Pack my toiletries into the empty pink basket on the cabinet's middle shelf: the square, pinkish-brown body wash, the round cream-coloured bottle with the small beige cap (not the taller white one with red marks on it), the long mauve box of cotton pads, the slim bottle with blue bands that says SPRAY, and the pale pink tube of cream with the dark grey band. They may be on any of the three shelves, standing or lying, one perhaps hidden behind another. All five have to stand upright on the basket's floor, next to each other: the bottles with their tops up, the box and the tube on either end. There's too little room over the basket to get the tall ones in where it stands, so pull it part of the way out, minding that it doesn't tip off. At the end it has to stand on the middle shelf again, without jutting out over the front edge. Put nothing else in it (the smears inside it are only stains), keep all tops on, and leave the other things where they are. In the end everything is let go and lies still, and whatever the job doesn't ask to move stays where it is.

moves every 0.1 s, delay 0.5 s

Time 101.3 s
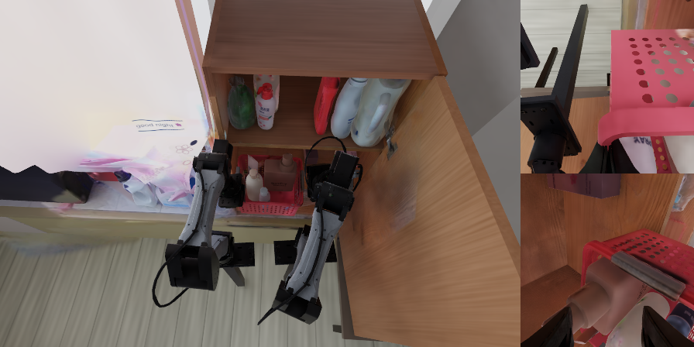C563 R541694349486575565513566426045 L486711332531595500504499600004

R522532525508484478500
R521531526508483477500
R521526526509482476500
R519522526510481476500
R517520524510481476500
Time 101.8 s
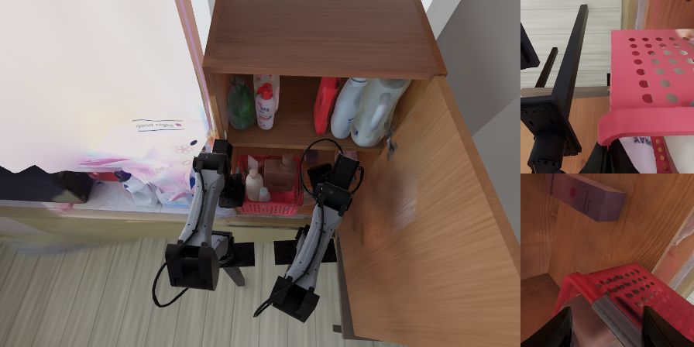C563 R547704355491573567536566434045 L486711332531595499504499600004

R514519523510480476500
R510518523510480476500
R508517522510479477500
R505517522509479478500
R501516522509478478500
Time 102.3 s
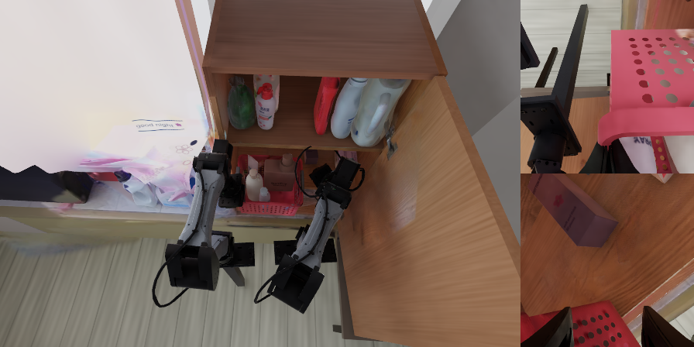C563 R553717361494572569563556447045 L486711332531595499504499600004

R498515523509478479531
R496515522509477479531
R494515523508476480516
R492514523509476480500
R493508517508482485500
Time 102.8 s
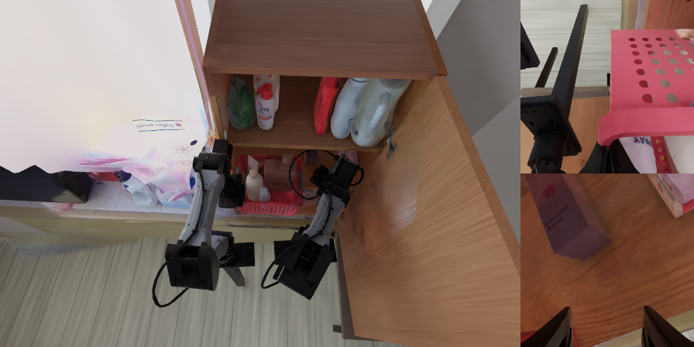C563 R556726367494571571585541466045 L486711332531595499504499600004

R492507516508484486500
R492506515507485487500
R491510514505485488500
R492508509504489491500
R494505508505491492500
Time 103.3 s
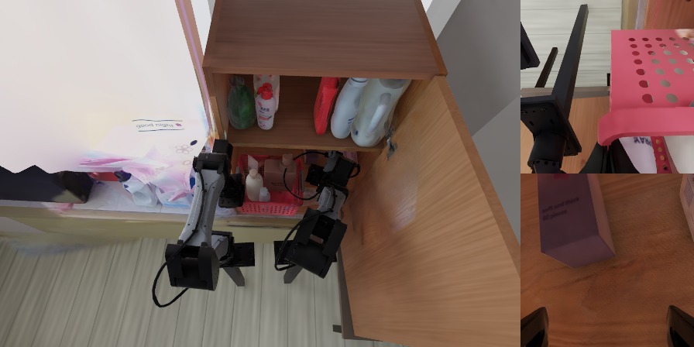C563 R554733374490569571597522492076 L486711332531595499504499600004

R494504508505491493500
R493507508504491493500
R492509507503491493500
R491507508504490493500
R493505507504492494500
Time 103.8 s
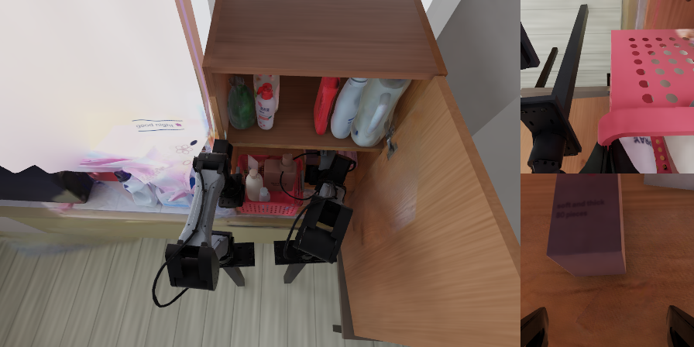C563 R553735378488567573599510507076 L486711332531595499504499600004

R494503505503495496500
R494501503503496498500
R495501502502497499500
R495502501
R495502501
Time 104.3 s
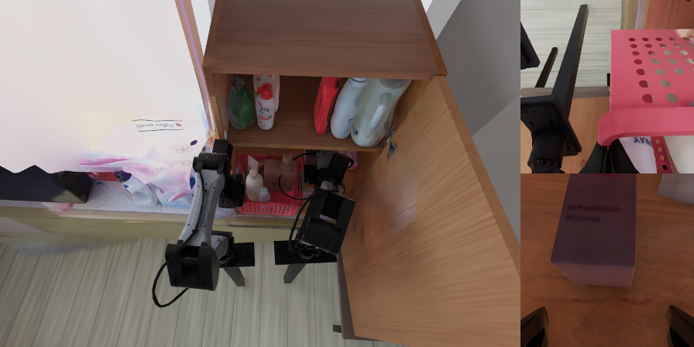C563 R552737380487567573599503516076 L486711332531595499504499600004

R495502501
R496503499
R497503498
R498502498
hold
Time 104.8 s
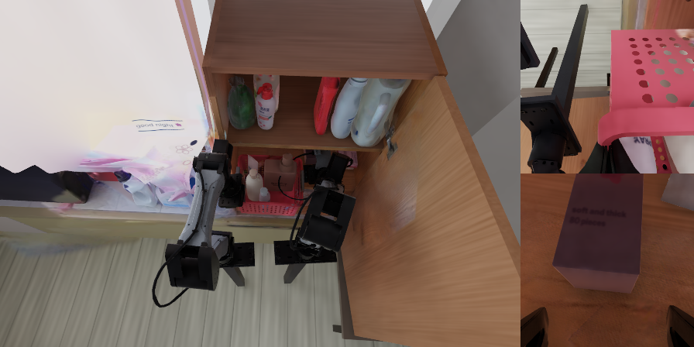C563 R552737381486566574598500518076 L486711332531595499504499600004

hold
hold
R499502506
R498503512
R498503518
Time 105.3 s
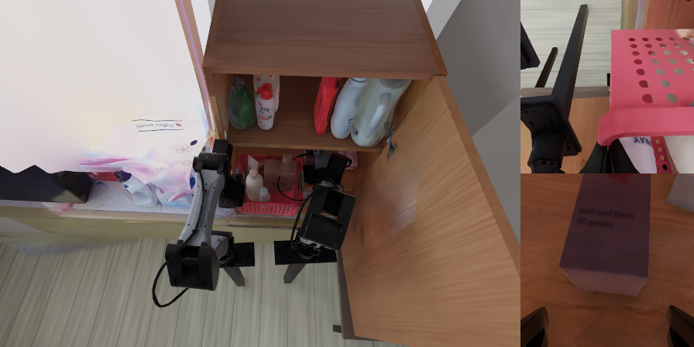C563 R551738381485566574598500519076 L486711332531595499504499600004

R502497523502502499500
R507490523504504498500
R510488524505505498500
R510490521504506498500
R510492521502506498500
R510492519502506498500
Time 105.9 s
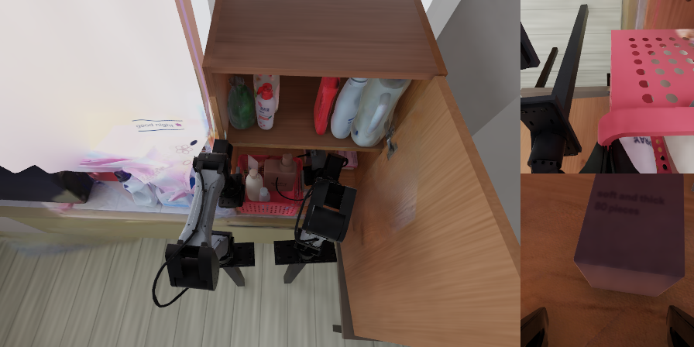C563 R547742382481568571597503523076 L486711332531595499504499600004

R511491519502506498500
R511492518502506498500
R510493519502506498500
R510493517502506498500
R511492514502506498500
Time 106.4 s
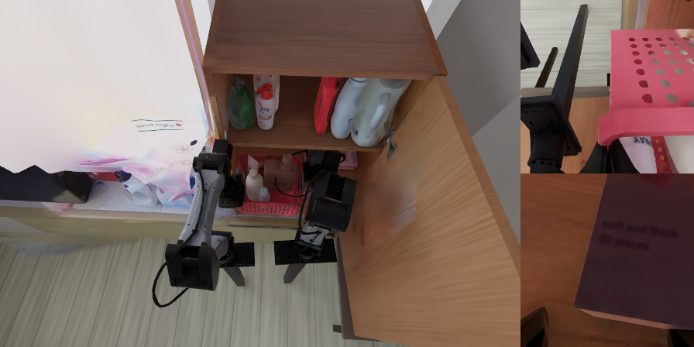C563 R546742387480567572597503524076 L486711332531595499504499600004

R511492512502506498500
R511491511502506498494
R511492511502506498494
R511492511502505498487
R508493509502504498487
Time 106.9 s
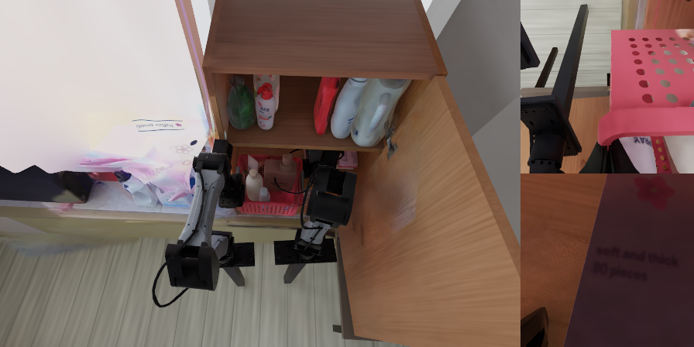C563 R546742390481567572597503524076 L486711332531595499504499600004

R506496505501503498487
R503499501500502499487
R501500500500501500487
R500500500500500500487
R499500500500499500487
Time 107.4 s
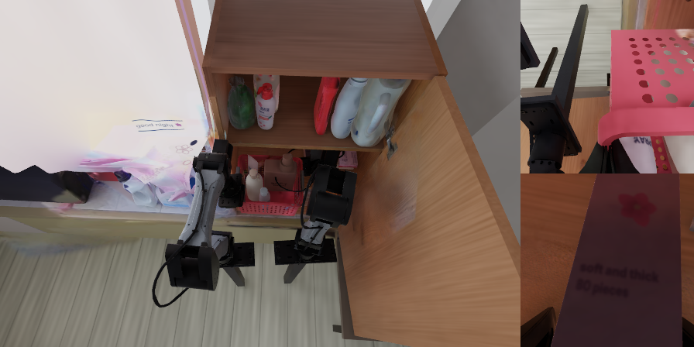C563 R548740392484565574598501521059 L486711332531595499504499600004

R499500500500499500487
R499500500500499500494
R499500500500499500494
R499500500500499500494
R499500500500499500504
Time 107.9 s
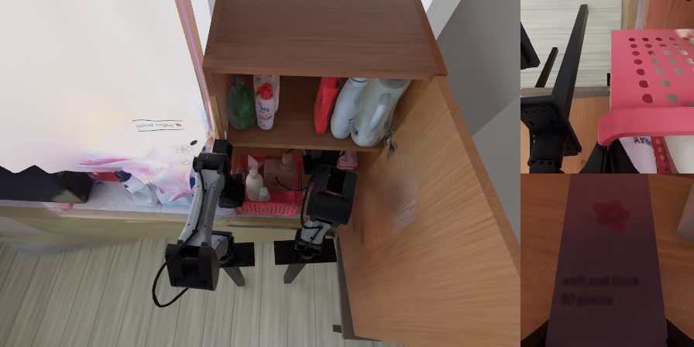C563 R549740393486566574598500518047 L486711332531595499504499600004

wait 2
R499493497
R499486494
R499479484503501508500
R500473474506502515500
R499467469509504521500
R498466466509506526500
R494465469508507528500
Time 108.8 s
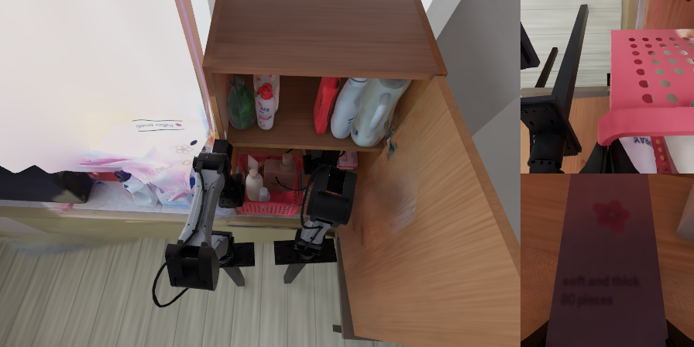C563 R549740393486566574598500518047 L486711332531595499504499600004

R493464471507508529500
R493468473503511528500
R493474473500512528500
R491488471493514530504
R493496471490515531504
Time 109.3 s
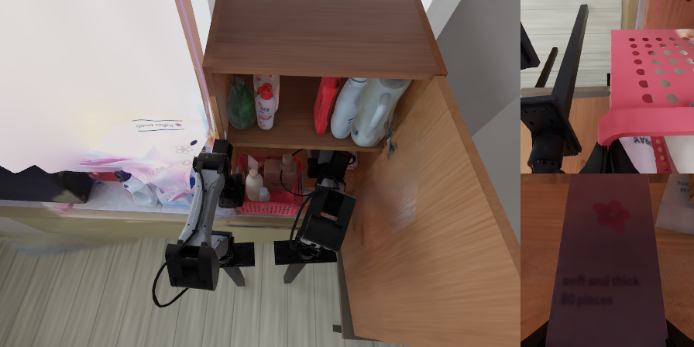C563 R552729383482557580598517510047 L486711332531595499504499600004

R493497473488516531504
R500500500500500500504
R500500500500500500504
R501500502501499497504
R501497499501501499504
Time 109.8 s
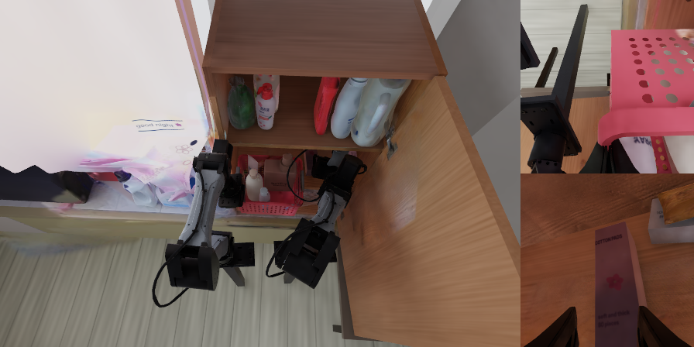C563 R553715377482547586591542496036 L486711332531595499504499600004

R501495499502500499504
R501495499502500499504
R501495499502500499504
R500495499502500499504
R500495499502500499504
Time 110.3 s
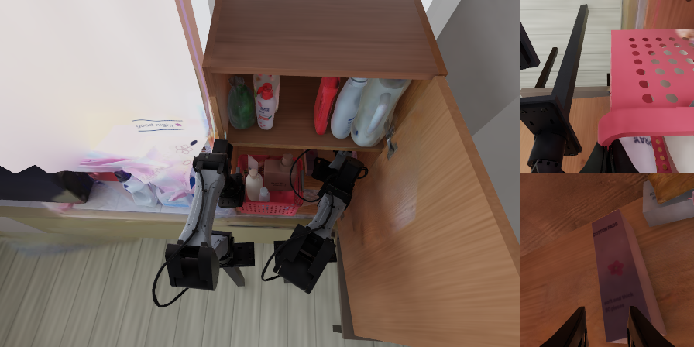C563 R553716375482549585587548491025 L486711332531595499504499600004

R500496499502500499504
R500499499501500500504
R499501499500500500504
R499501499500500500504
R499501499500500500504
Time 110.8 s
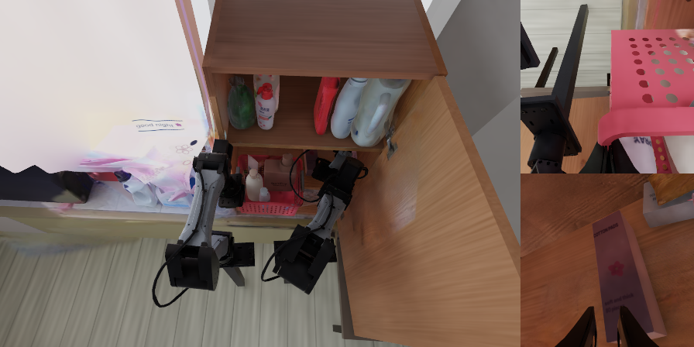C563 R553715375482548586587548491014 L486711332531595499504499600004

R499502499499500500504
R499503499499500501504
R500503499499500501504
R500503499
R499503499
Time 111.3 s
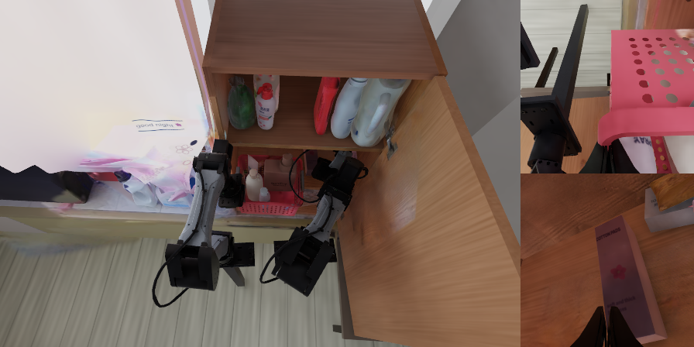C563 R553714375483547586588547492003 L486711332531595499504499600004

R501509498498499497500
R503520494496497491500
R503526492495495488500
R503525492495497491500
R505519494496499494500
R506512496497501496500
R506510497497502497500
R505510497497502498500
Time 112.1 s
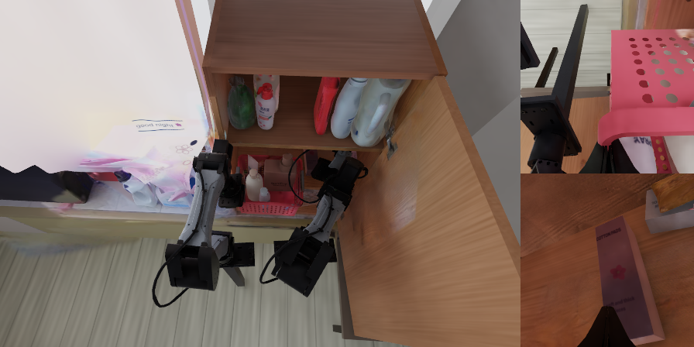C563 R552716374482549586590543495000 L486711332531595499504499600004

R505510497497502499500
R504509498497502499500
R503506498
R502502499
hold
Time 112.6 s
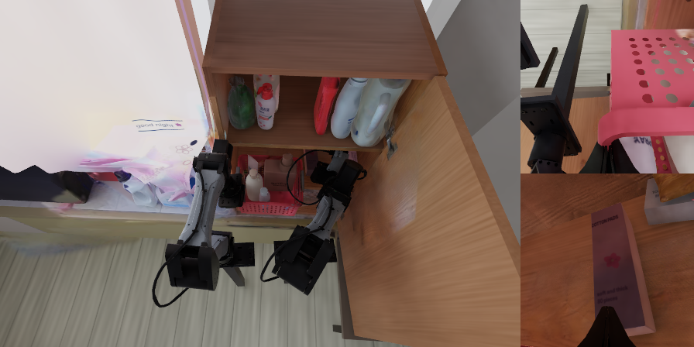C563 R553718374482550585592538497000 L486711332531595499504499600004

hold
hold
R501509496499497494540
R502519492497494487540
R502527489495491482540
